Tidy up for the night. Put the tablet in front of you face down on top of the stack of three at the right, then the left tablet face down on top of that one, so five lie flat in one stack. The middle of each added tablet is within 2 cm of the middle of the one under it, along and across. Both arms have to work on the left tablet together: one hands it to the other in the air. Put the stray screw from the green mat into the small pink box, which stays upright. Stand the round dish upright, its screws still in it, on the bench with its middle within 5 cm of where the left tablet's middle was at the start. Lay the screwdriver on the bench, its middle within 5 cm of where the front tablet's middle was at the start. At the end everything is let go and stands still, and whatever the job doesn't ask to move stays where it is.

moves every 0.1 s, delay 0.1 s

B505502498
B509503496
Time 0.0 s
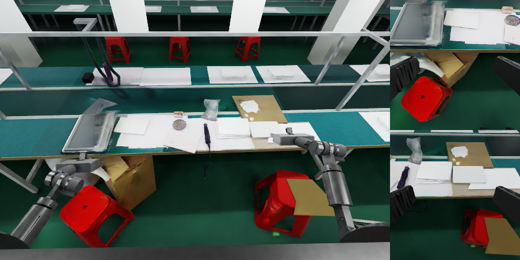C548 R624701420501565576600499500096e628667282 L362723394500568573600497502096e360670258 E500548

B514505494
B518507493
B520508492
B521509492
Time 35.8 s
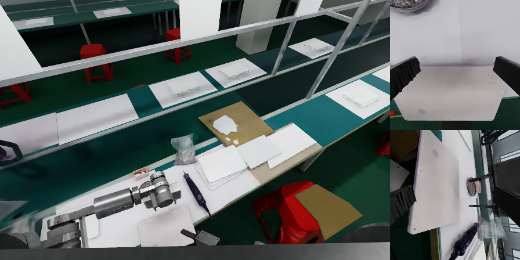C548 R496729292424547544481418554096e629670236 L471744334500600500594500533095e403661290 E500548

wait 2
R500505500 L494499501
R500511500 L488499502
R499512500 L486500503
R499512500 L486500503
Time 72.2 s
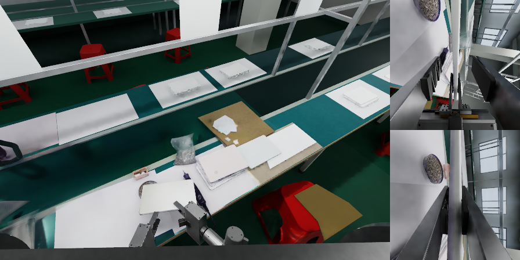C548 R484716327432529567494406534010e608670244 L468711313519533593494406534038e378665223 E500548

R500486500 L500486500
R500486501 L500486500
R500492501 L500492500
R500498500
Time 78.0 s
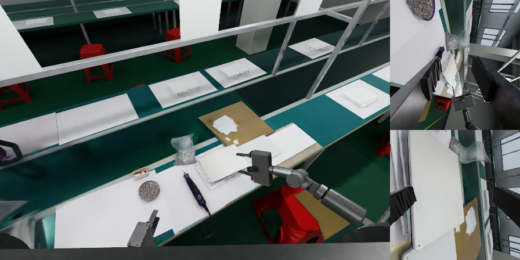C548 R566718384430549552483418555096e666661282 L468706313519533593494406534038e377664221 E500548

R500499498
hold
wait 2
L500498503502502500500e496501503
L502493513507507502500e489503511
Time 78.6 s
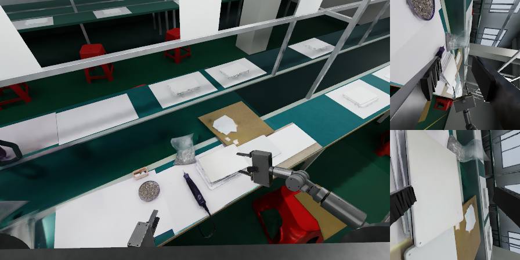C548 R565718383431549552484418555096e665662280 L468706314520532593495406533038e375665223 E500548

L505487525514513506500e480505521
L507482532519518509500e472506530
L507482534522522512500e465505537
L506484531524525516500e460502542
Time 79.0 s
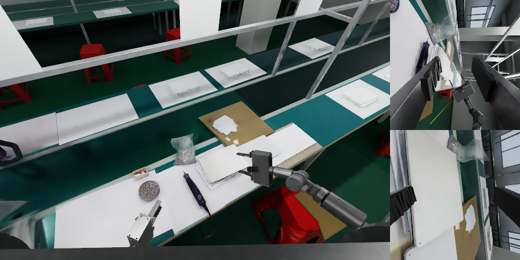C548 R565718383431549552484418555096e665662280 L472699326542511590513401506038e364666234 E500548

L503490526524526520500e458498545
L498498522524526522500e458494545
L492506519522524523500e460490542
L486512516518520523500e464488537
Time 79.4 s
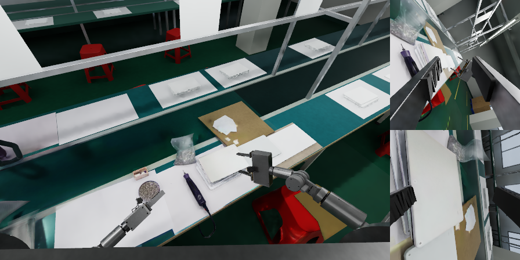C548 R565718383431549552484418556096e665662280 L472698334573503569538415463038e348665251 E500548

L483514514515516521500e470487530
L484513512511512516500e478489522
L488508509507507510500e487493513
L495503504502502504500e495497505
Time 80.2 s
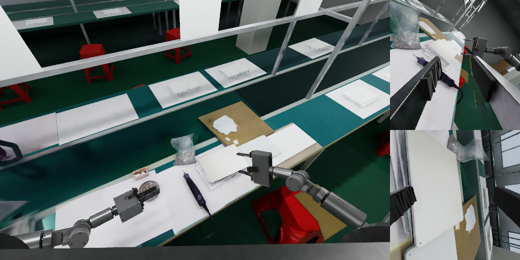C548 R565718383431549552484418556096e665662280 L466703339582513555549434442038e337661262 E500548

L501500501501501500500e500499503
L505501504502502502500e504501504
L511504507504504505500e510504504
L515506511506505508500e515506505
L517510515507506511500e520508506
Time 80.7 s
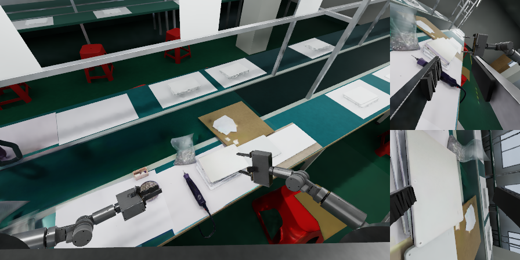C548 R565718383431549552484418555096e665662280 L469706341584517551550442436038e341662263 E500548

L518513519508507513500e524509508
L518516523509508515500e528509509
L515520526508508517500e531509511
L510525528507507519500e533508511
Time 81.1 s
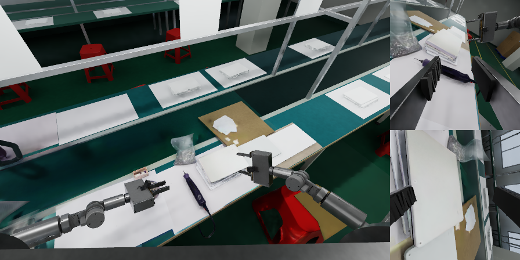C548 R565718383431549552484418555096e665662280 L476714350584531543553462424038e352666267 E500548

L506527529506506520500e535507512
L501529529505506522500e537506513
L495530527503506523500e538504513
L490529524500505522500e538502512
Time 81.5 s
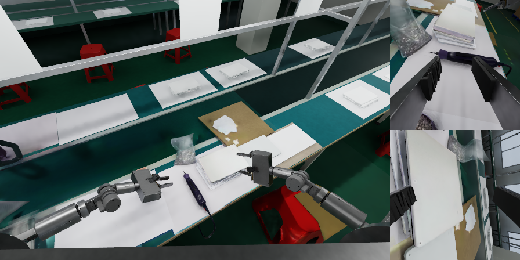C548 R565718383431549552484418556096e665662280 L475728361574556538554485417038e367668272 E500548

L487527520499504522500e537501512
L484524515497504521500e535499511
L482521509496504519500e534498511
L483517505495503518500e531497509
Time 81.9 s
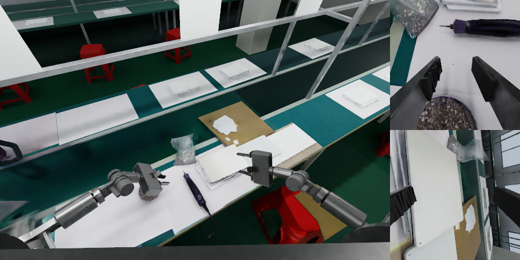C548 R565718383431549552484418556096e665662280 L468740367554579529550498413038e382668277 E500548

L484514501495502516500e528496509
L486509499495502513500e523496507
L488506497495502511500e519496506
L491503499497501508500e514497504
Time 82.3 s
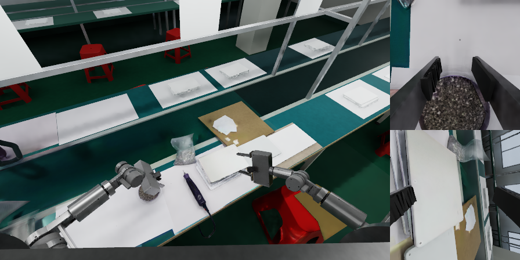C548 R565718383431549552484418556096e665662280 L461745365538591519547500412038e392667280 E500548

L495502500499501504500e508498502
L498500501e503499501
L499500502
L499500502
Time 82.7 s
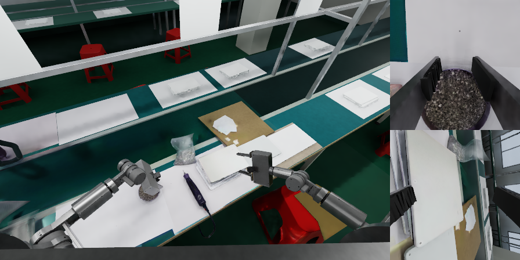C548 R565718383431549552484418556096e665662280 L460746364535592518546500411038e394667281 E500548

L499499502
L499499502
hold
hold
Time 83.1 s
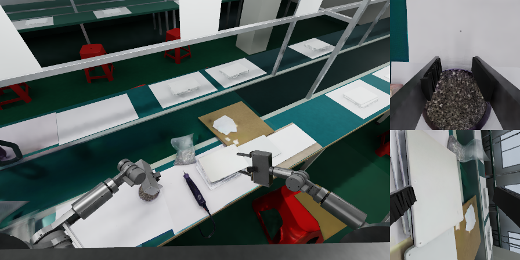C548 R565718383431549552484418556096e665662280 L460745365535592518546500411038e394667281 E500548

hold
L500502500500500500531
L500504500500500500531
L500505500500500500509
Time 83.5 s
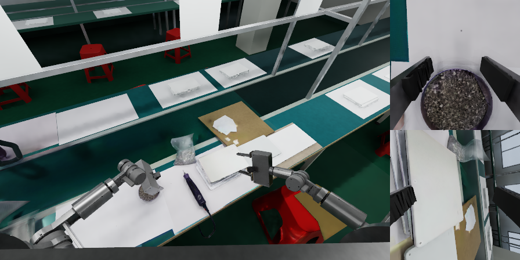C548 R565718383431549552484418555096e665662280 L460746365535592518546500411069e394667281 E500548

L500506500
L500508500
L500509500
L500510500
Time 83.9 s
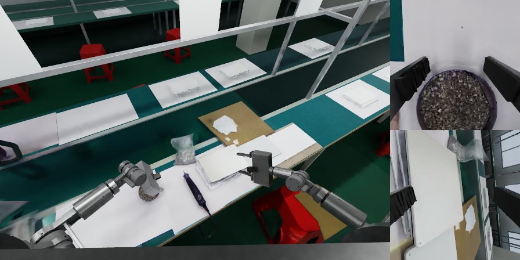C548 R565718383431549552484418555096e665662280 L460750365535592518546500411069e395667281 E500548

L500511500
L497508498
L494504497
L490502495
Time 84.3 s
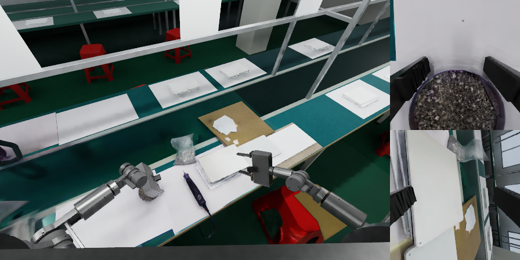C548 R565718383431549552484418555096e665662280 L459753364535592518546500411069e394667281 E500548

L488501494
L487501494
L487500494
L486500493
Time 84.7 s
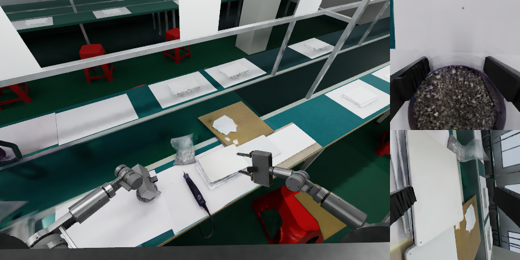C548 R566718383431549552484418556096e665662280 L454753362535592518546500411070e390668278 E500548

L486501493
L487501493
L487501493
L487500494
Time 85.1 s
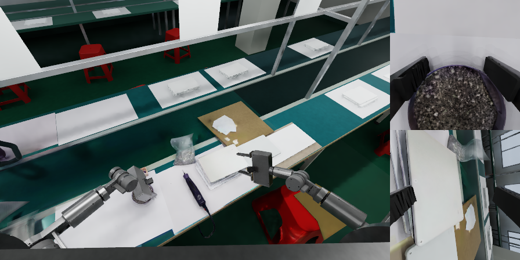C548 R565718383431549552484418555096e665662280 L449753359535592519546500411070e386669274 E500548

L486500494
L486501493
L487501493
L486501493
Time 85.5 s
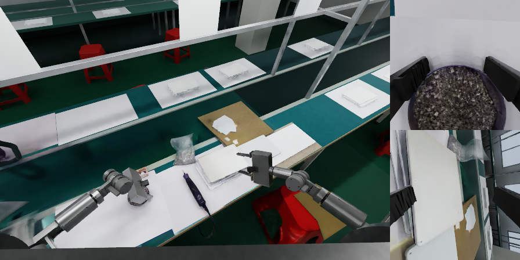C548 R565718383431549552484418555096e665662280 L444753357535592519546500411070e382670271 E500548

L486501493
L486501493
L487500494
L487500494
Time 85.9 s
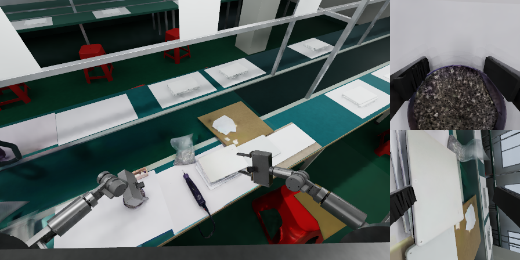C548 R565718383431549552484418555096e665662280 L438753354535592518546500411070e378671267 E500548

L487501493
L487500493
L486500493
L486501493
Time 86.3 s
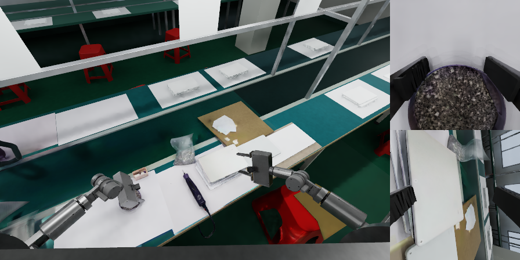C548 R565718383431549552484418555096e665662280 L433753351535592519546500411070e374671264 E500548

L487501493
L487500494
L486500494
L486500494
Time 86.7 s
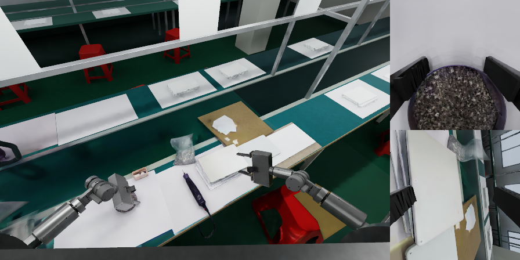C548 R565718383431549552484418555096e665662280 L428753349535592519546500411071e370671261 E500548

L487500493
L487501493
L487500493
L486500493
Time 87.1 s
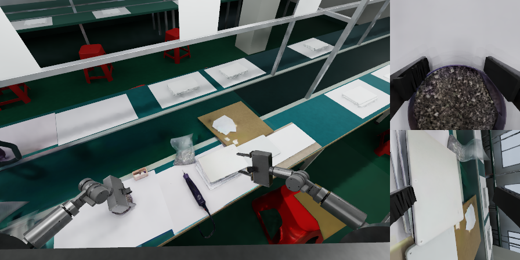C548 R565718383431549552484418555096e665662280 L423753346535592519546500411071e366670258 E500548

L486501493
L486501493
L487500494
L487500494
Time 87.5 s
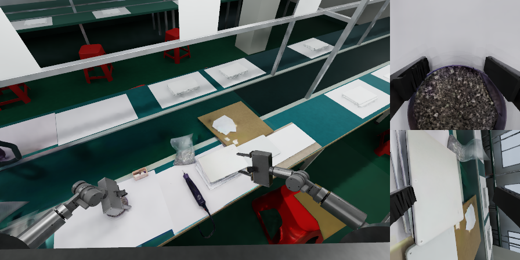C548 R565718383431549552484418555096e665662280 L418753343535592519546500411071e362670255 E500548

L486500493
L486500493
L487501493
L487500494
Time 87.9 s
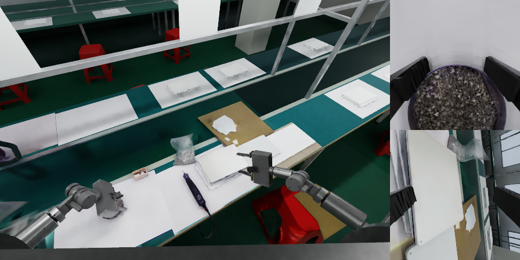C548 R565718383431549552484418555096e665662280 L413753340535592519546500411071e358669252 E500548

L486500494
L486501493
L487500493
L487500493
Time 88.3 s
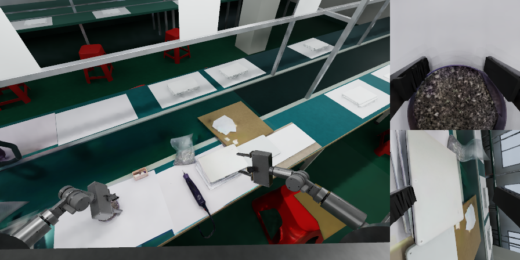C548 R565718383431549552484418555096e665662280 L407753338535592519546500411071e354668249 E500548

L486500493
L486500494
L487500494
L487500493
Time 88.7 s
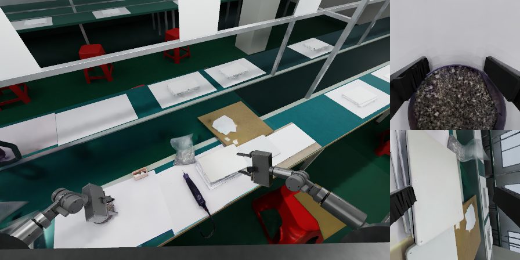C548 R566718383431549552484418555096e665662280 L402753335535592519546500411071e350667246 E500548

L487501493
L486501493
L486500493 B501500505
L486500493
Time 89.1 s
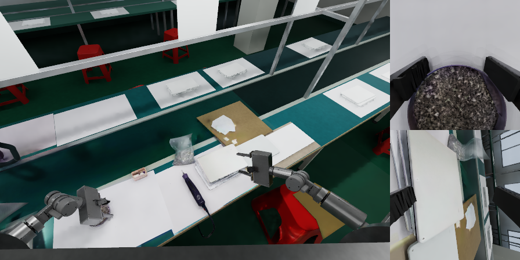C548 R565718383430549552484418555096e665662280 L397753332535592519546500411071e347665243 E500548

L487500493
L487500494
L487500494
L486500493
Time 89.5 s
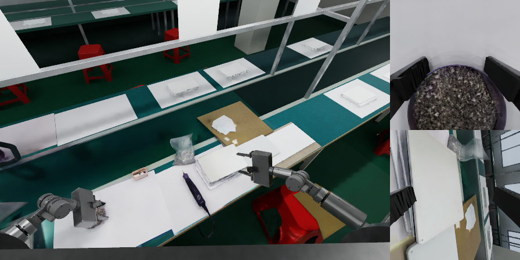C548 R565718383431549552484418555096e665662280 L392753330535592519546500411071e343663241 E500548

L486500493
L500500500 B500500500
L500500500
L505502503
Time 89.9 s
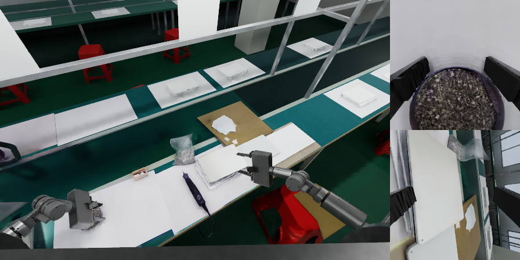C548 R565718383431549552484418555096e665662280 L390753329535592518546500411071e342663239 E500548

L505500503
hold
hold
hold
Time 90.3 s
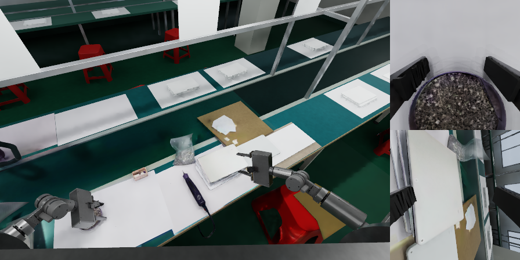C548 R565718383431549552484418555096e665662280 L391753330535592518546500411071e342663240 E500548

L499500499
L498500498
L498499498
L497499499
L497499499
L497499499
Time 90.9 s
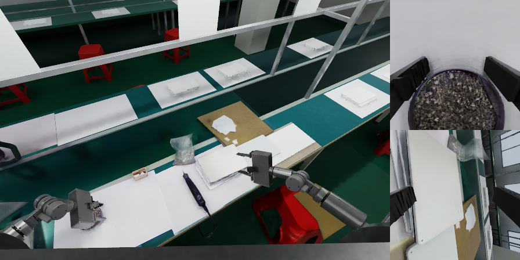C548 R565718383431549552484418555096e665662280 L390753329535592518546500411071e342663240 E500548

L498500499
L498500499
L497499498
L497499498
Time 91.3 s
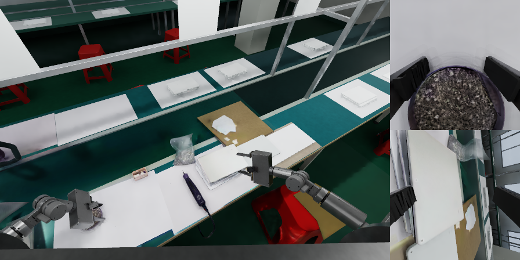C548 R565718383431549552484418555096e665662280 L390753328535592518546500411071e341662239 E500548

L497500499
L497500499
L498499499
hold
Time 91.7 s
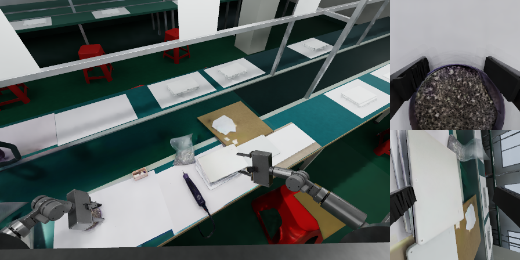C548 R565718383431549552484418555096e665662280 L389753328535592518546500411071e341662239 E500548

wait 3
L498500499
L498500499
L498500499
L498500499
L498500499
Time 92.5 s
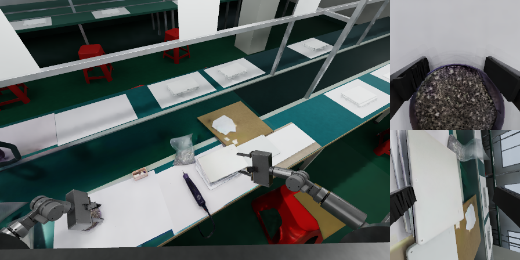C548 R565718383431549552484418555096e665662280 L388753328535592518546500411071e340662238 E500548

L497500499
L497500498
L498499498
L498499499
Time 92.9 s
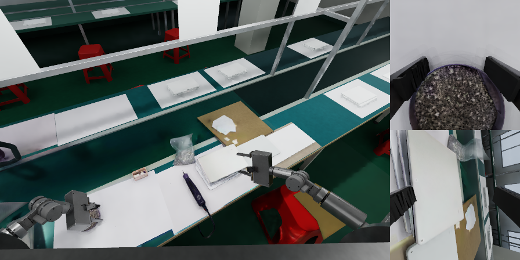C548 R565718383431549552484418555096e665662280 L387753327535592518546500411071e339661238 E500548

L498500499
hold
hold
hold
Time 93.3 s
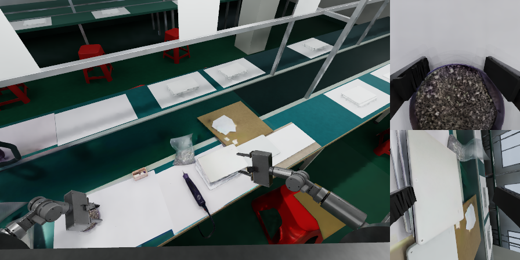C548 R565718383431549552484418555096e665662280 L387752327535592519546500411071e339661238 E500548

hold
L495500498499500503500
L490500495497500506500
L489500494496500506500
L489500495496500507500
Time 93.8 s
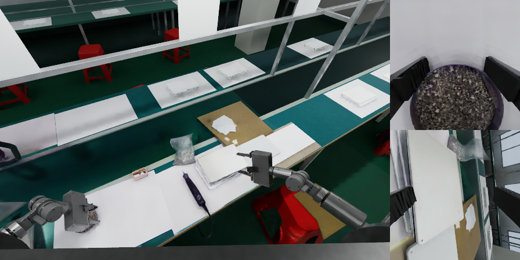C548 R565718383431549552484418555096e665662280 L383753325528595515546500411071e339661238 E500548

L489500495497499506500
L490499495498500505500
L489499494499500503500
L489499495499500501500
